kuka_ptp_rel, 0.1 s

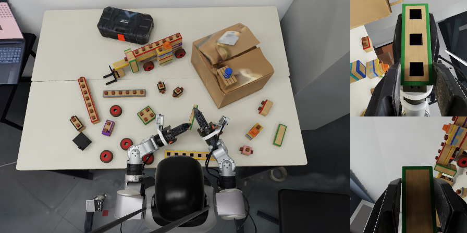R joints -5 -5 -2 -23 87 27 5, 326 -70 172, 85 47 26, 35 -11 -93, 32. L joints -21 4 2 -5 -84 60 -14, 277 -41 150, 40 -88 25, -36 10 93, 31. Camera 14 3 1034, 32 0 -95, -2 -100 -1

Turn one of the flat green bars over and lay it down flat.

R: PTP_REL {A1 0.13, A2 0.42, A3 0.20, A4 -0.20, A5 -0.42, A6 -0.37, A7 -0.15}
R: GRIP(46.6)
L: PTP_REL {A1 0.01, A2 -0.06, A3 -0.01, A4 -0.07, A5 -0.06, A6 0.00, A7 -0.03}
L: GRIP(0.0)
